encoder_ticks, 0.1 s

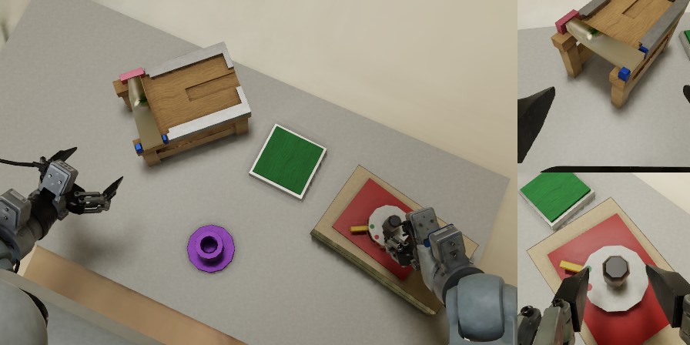R joints -68 27 11 94 29 -24 -35, 425 -326 200, 40 41 -82, 72 -69 0, 51. L joints 115 -73 -28 -122 -12 13 -3, 301 208 224, 81 -12 -58, -14 -99 1, 101. Camera 140 -180 1380, 22 10 -97, 41 -91 0
1277,2352,2168,3116,2381,1769,1653,51,3352,1218,1725,658,1915,2202,2010,101

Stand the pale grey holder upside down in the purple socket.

1303,2387,2139,3079,2353,1784,1651,50,3352,1218,1725,658,1915,2202,2010,101
